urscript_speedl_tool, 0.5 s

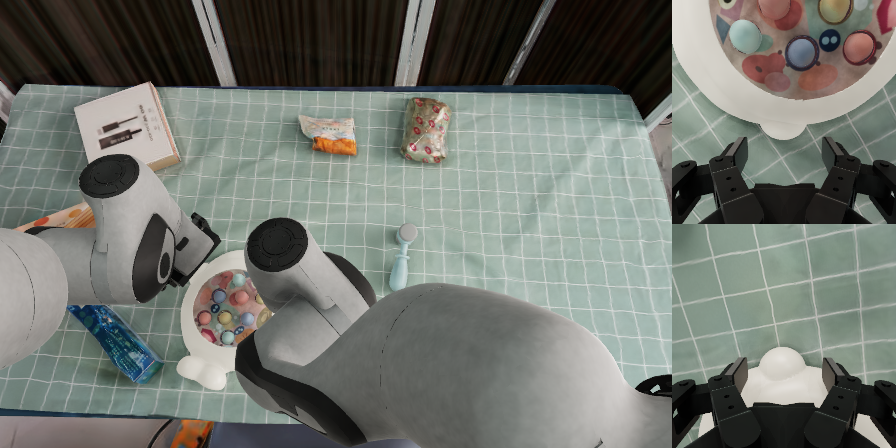R -64 815 184, 0 100 -1, -23 -1 -97, 66. L -267 816 272, 0 100 0, -56 0 -83, 66. Camera 873, 0 92 40, 100 0 0

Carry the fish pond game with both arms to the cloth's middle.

speedl(in_tool([-0.003, -0.001, 0.046, 0.00, 0.00, 0.00]), a=5) # right
rq_move(57) # right
speedl(in_tool([0.004, 0.000, 0.047, 0.00, 0.00, 0.00]), a=5) # left
rq_move(57) # left
